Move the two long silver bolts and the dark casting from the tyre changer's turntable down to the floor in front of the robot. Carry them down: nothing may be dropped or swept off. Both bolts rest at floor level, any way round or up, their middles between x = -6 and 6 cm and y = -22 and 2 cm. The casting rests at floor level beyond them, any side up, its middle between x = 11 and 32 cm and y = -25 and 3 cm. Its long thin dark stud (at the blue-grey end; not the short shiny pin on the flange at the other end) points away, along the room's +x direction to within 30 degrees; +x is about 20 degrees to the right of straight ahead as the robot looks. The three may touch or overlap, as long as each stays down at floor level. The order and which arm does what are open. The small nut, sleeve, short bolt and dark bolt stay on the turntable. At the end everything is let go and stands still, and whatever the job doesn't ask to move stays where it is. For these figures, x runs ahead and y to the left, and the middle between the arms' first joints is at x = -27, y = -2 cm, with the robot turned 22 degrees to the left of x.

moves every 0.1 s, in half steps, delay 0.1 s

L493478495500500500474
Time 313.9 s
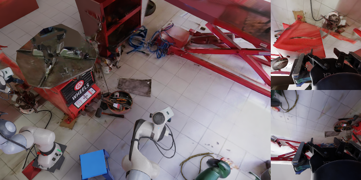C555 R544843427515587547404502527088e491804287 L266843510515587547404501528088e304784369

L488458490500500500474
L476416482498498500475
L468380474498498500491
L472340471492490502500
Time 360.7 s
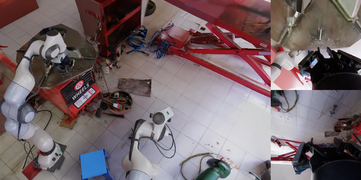C555 R544843427515587547404502527088e491804287 L374805504501600499585500553037e325776405

L470502565500514500500
L481500557502514500500
L486498554502512500500
L498494543502512500500
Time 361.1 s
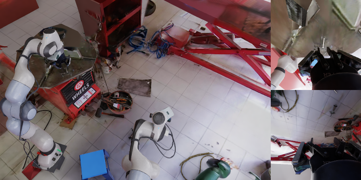C555 R544843427515587547404502527088e491804287 L366807510500600498586501552037e325776408

L505492536502512500500
L512490530502512500500
L514490528502512500500
L514490528502510500500
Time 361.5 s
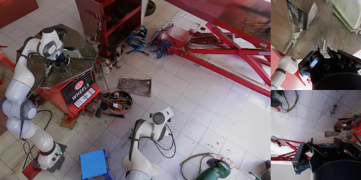C555 R544843427515587547404502527088e491804287 L365807512500600498586501551037e325776409

L514490528502510500500
L514490528502510500500
L514492528502510500500
L514492528502510500500
L513492526502510500500
L511490522502508500500
L510488520502508500500
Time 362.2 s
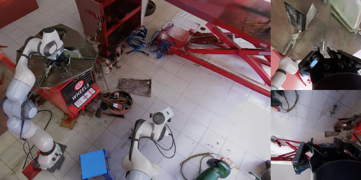C555 R544843427515587547404502527088e491804287 L365808513500600498587501550037e326776410

L510488518502508500500
L507488517502508500500
L507488517502506500500
L507488517502506500500
L507488517502506500500
L507488517502506500500
L507488517502506500500
L507490517502506500500
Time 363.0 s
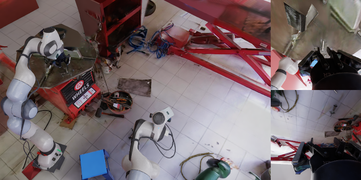C555 R544843427515587547404502527088e491804287 L365807513500600499587501549037e326776410

L507492515
L506494511
L503496505
L503496504
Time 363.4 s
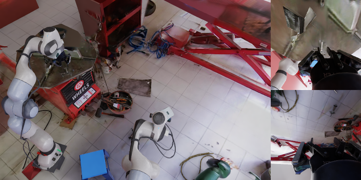C555 R544843427515587547404502527088e491804287 L366807515500600500588500548037e327776411

L502496502
hold
L500504502498510500500
L498510502498516500500
L498512502498518500500
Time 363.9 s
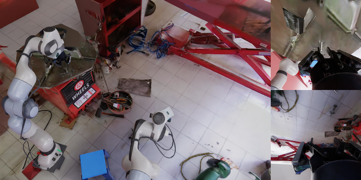C555 R544843427515587547404502527088e491804287 L366807515500600500589500546037e327777412

L496516501498518500500
L496520501500520500500
L496520499500518498500
L496524499500518498500
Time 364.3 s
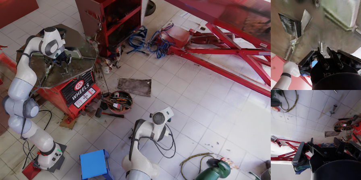C555 R544843427515587547404502527088e491804287 L366808516499600499593501538037e327777412

L495526497500518498500
L495524497500518498500
L497526495502514498500
L496526493502512498500
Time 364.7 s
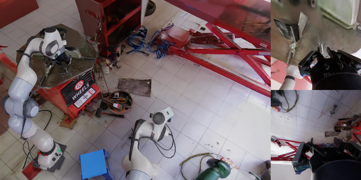C555 R544843427515587547404502527088e491804287 L365810517499600498595501530037e327777412

L496524491502510498500
L495524487502508498500
L495522487
L495520485
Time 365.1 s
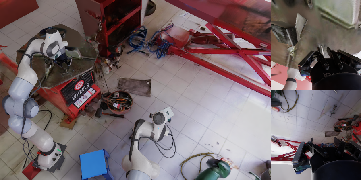C555 R544843427515587547404502527088e491804287 L366813518499600498597501526037e327777412

L495522483
L495522483
L494522481
L494522481
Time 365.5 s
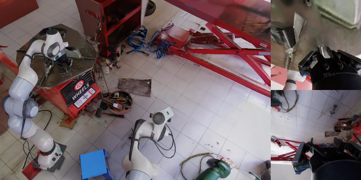C555 R544843427515587547404502527088e491804287 L366816518499600498597501525037e327777412

L494528481
L494530481
L494536481
L500500500500500500500
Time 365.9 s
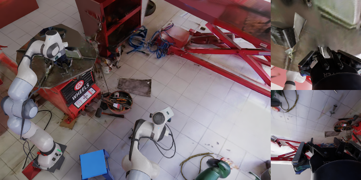C555 R544843427515587547404502527088e491804287 L366816518500600500597500525037e326776410

hold
hold
hold
L500504500500500500464
L500508500500500500464
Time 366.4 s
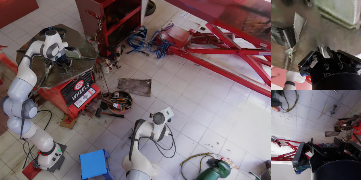C555 R544843427515587547404502527088e491804287 L365816518500600500597500525037e326776410

L502508500500500500464
L504510497500500500481
L504510497500500500494
L504510497500500500494
